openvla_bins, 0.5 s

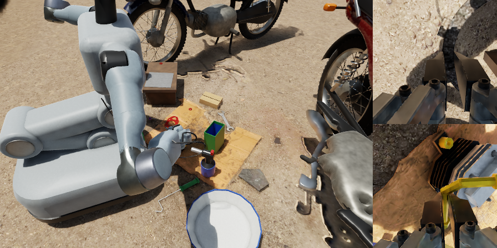R -71 121 1192, -10 22 97, -18 -96 20, 7. L -428 -405 1602, 1 70 71, 100 -7 6, 10. Camera 1109, 0 -71 -71

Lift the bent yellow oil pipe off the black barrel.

151 145 141 135 140 56 0 104 165 167 128 128 129 0
